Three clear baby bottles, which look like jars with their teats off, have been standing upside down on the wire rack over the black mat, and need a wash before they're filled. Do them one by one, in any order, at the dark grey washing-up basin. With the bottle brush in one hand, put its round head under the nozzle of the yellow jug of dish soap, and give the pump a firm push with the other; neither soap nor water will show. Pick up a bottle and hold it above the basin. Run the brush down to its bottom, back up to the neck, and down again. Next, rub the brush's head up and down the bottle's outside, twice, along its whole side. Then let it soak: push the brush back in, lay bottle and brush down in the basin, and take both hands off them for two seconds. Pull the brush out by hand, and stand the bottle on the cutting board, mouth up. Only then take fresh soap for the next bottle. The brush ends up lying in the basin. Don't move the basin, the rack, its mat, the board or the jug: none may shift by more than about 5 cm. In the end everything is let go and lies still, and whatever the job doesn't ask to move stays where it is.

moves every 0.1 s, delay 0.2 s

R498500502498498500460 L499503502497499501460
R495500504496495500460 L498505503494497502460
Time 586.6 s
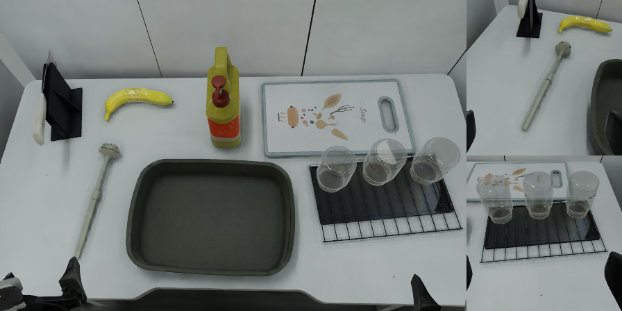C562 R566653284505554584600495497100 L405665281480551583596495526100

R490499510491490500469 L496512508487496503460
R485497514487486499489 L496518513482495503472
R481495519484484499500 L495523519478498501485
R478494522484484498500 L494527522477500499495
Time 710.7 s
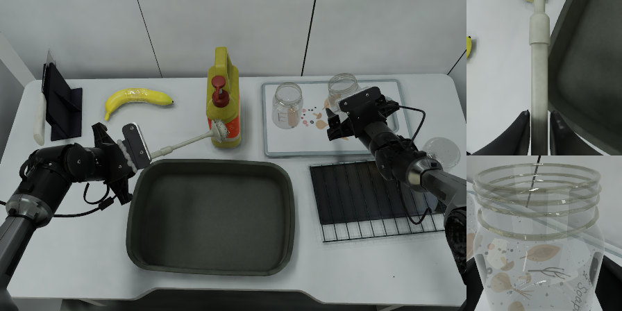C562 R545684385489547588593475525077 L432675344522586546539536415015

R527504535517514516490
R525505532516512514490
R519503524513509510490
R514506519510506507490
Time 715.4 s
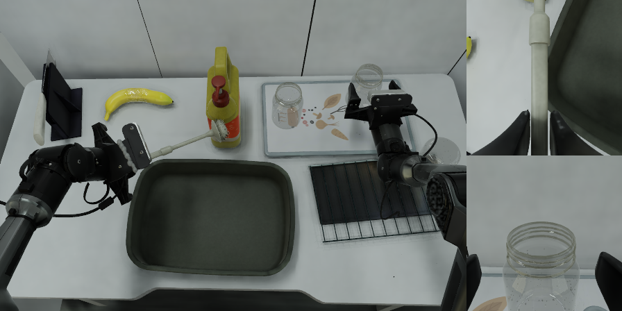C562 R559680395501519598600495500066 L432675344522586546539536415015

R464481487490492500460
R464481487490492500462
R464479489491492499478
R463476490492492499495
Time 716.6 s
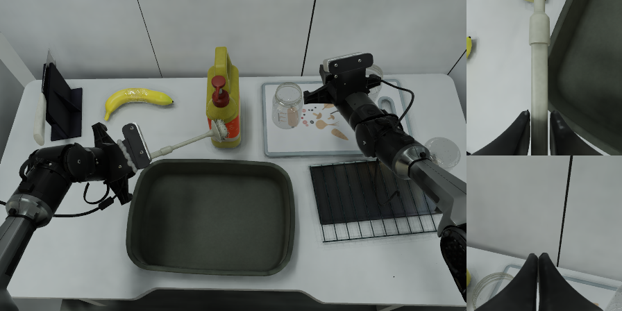C562 R525656388478540589597496525000 L432675344522586546539536415015

R464475487494492497500
R464474487494492497500
R464475487493492497500
R464476486493493497500
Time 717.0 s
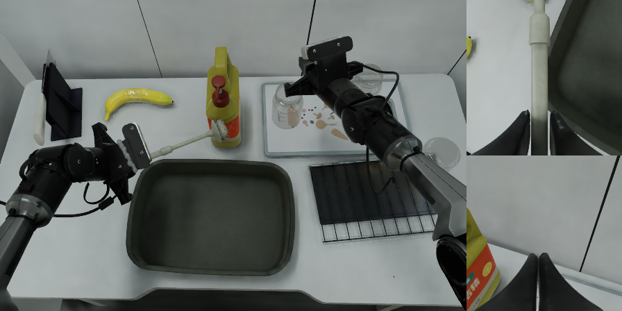C562 R513648386472545585594495534000 L432675344522586546539536415015

R461484486492492497500
R459492487491492496500
R457502487490492494500 L499500502
R456506486489492493500 L499500503
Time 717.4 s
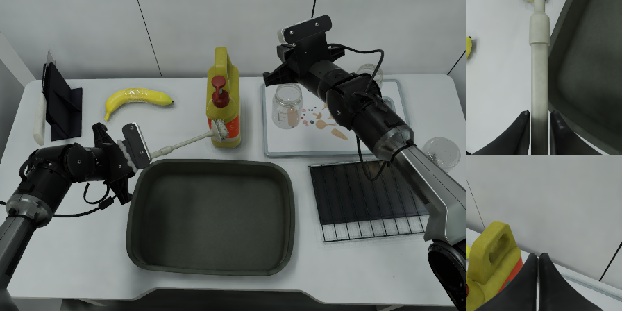C562 R501638383466549580591496541000 L432675344522586546539536415015

R456511486489492493500 L498501506
R457514486489492493500 L497501508500499499490
R458516486490493493500 L497501510
R459517486490493493500 L497500511501499498490
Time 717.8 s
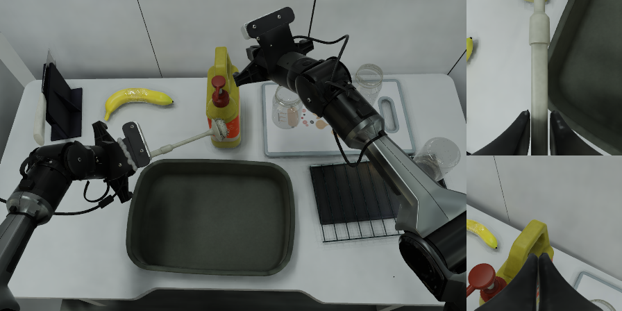C562 R486638381462557572587495550000 L432675345522586546539536415015

R472513488493495495500 L498500508
R482516490494497495500 L498500506
R487519493495498496500 L498500506
R491523494496498496500 L498500505
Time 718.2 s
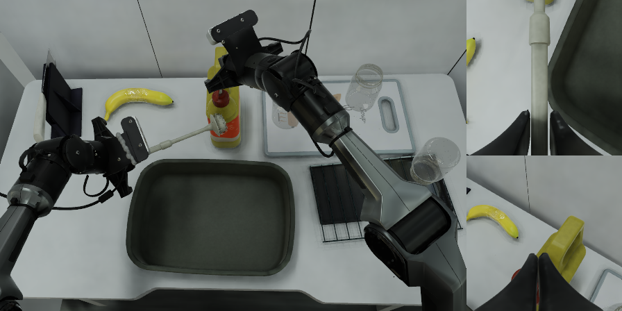C562 R475642378460564566583495555000 L431676347523586546540535415015

R494525494496499497500 L498499504
R497520495497499497500 L498499503
R498519496497499498500 L498499503
R498517496498499498500 L499499502
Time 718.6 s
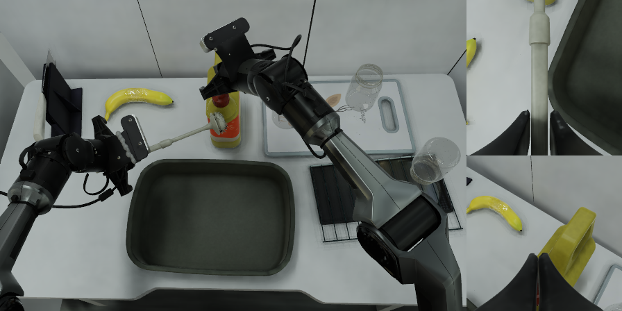C562 R474648378461567564583495556000 L431676348523586546540535415015

R499517496498499498500 L499499502
R499516496497500498500 L499499502
R499514496498500498500
R499513496
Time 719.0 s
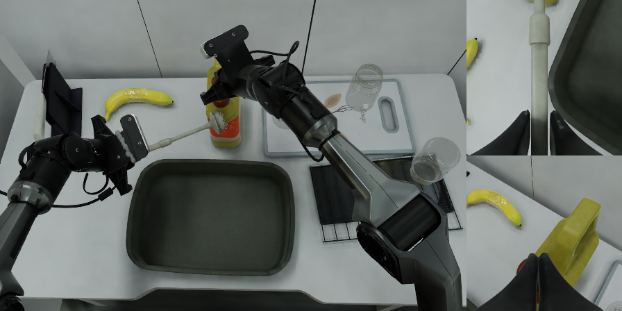C562 R473651378462568563583495556000 L431676349523585547540535416015

R499516496498499498500
R500516494497499497500
R500516493496499497500
R501516493495500497500
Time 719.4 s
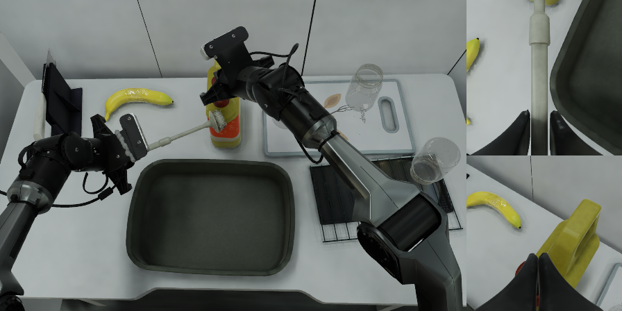C562 R473651378461566564583495556000 L431676349523585547541535416015

R501516493495500496500
R501515493496500496500
R501516493496499496500
R501515493496499497500
R501514494496499497500
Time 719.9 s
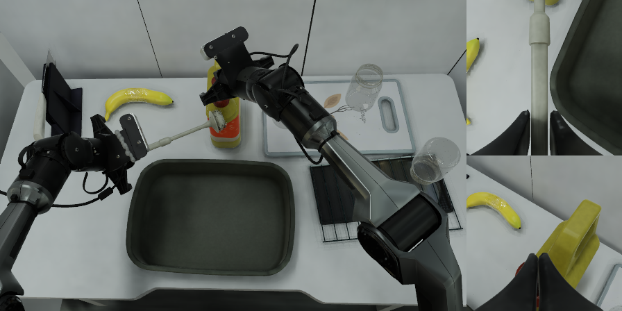C562 R473651378461566564583494556000 L431676349523585547541535416015

R500513495496500497500
R500513496496500497500
R499511497497500498500
R503542495492500494500
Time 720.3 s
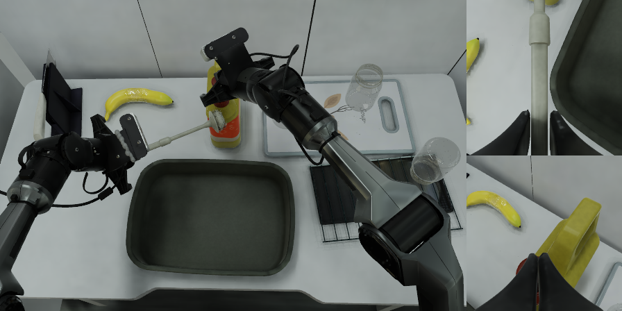C562 R473651378461566564583494556000 L431676349523585547541535416015

R511598486482500486500
R517622480478500482500
R517608481479500484500
R517595481480500484500
R517589480479501484500
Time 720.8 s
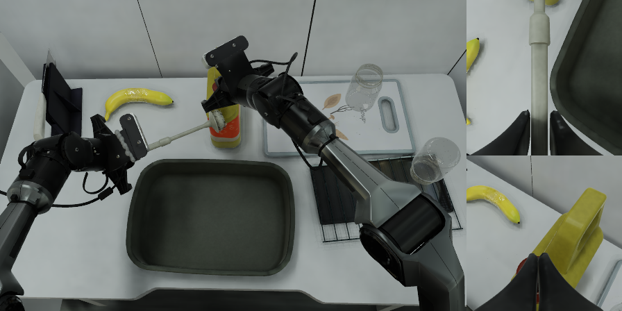C562 R473656378461565565582494556000 L431676349523585547541535416015

R517588481479501484500
R517588481479501484500
R517588480479501484500
R517588480479501484500
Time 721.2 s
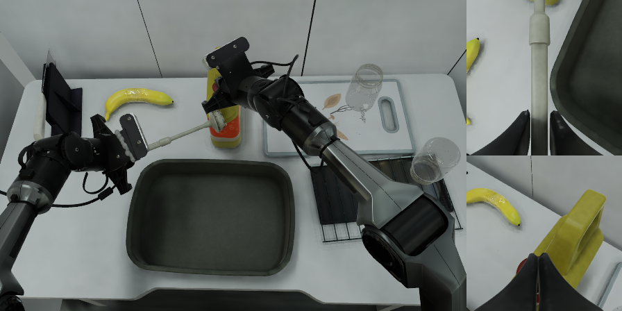C562 R473656377460565565582494556000 L431676349523585547541535416015

R517588480479501484500
R517588480479501483500
R517588480479500483500
R515576483480500485500
R509547490485500488500
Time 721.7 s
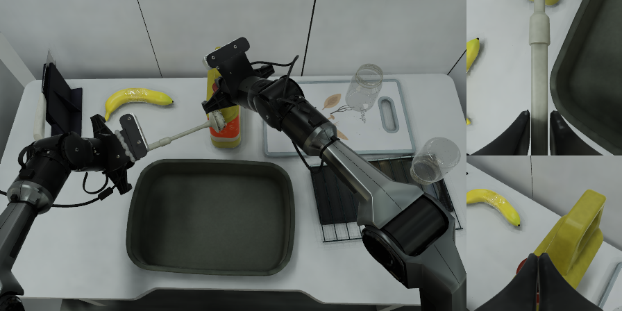C562 R473656377460564565583494556000 L431676349523585547541535416015

R503510495490500493500
R500480498496500497500
R499461498500500501500
R499462498502499502500
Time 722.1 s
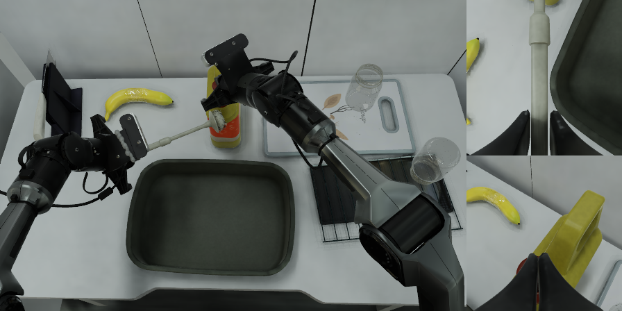C562 R473652378462567564583494556000 L431676349523585547541535416015

R498471500503499503500
R497473503505499505500
R496473505506500505500
R496473506506500506500
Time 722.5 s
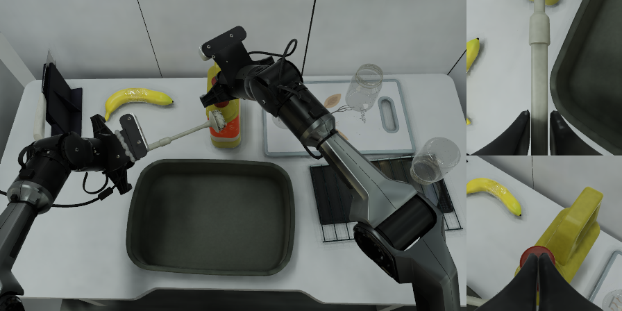C562 R474652376464572560582494557000 L431676349523585547541535416015

R497473506507500506500
R497473505507500506500
R497475505506500505500
R499478504505500504500
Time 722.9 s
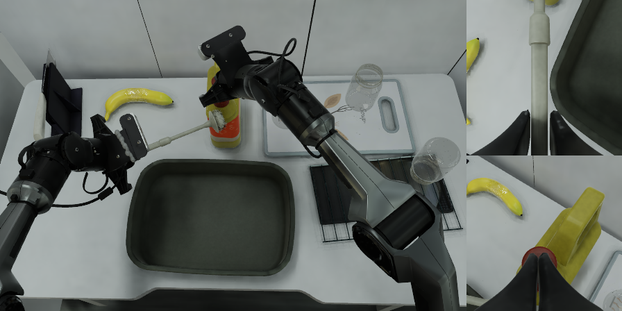C562 R473651376464571560582494557000 L431676349523585547541535416015

R500484502504500503500
R501494501
hold
R501504500
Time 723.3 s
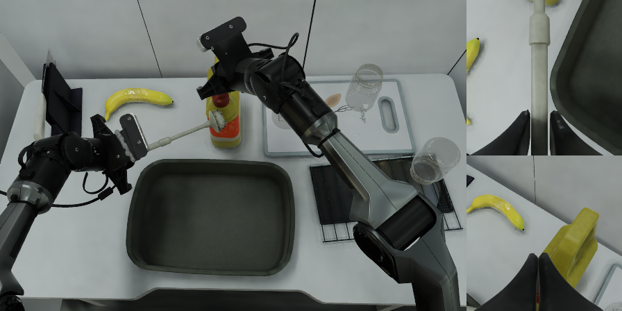C562 R473644377460566564582495556000 L431676349523585547541535416015

R501506500
R501504500
R501503500
R500502500
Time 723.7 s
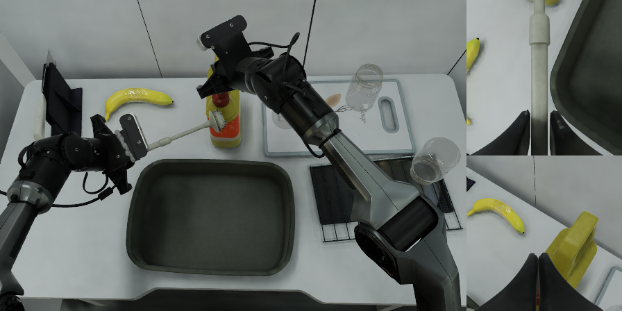C562 R473644377460566564582494557000 L431676349523585547541535416015

R500502499
hold
R500502500
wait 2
R506501498499501500540 L500501495
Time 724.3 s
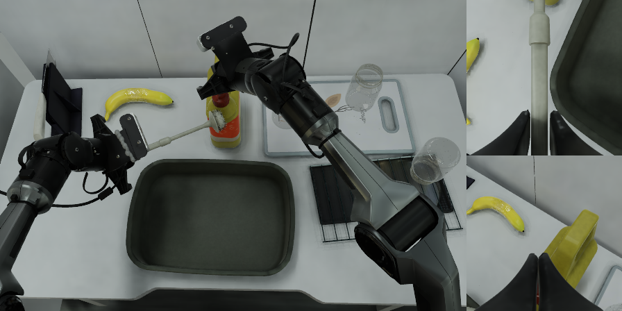C562 R473645377461566564582494557000 L431676349523585547541535416015

R512501497499501499540 L500501491
R524501493499502500540 L499503480499501500490
R534498492501504501540 L497504470498503501490
R540496492502505502540 L493507464495508502490
R542495492503505502540 L489511461493511503490
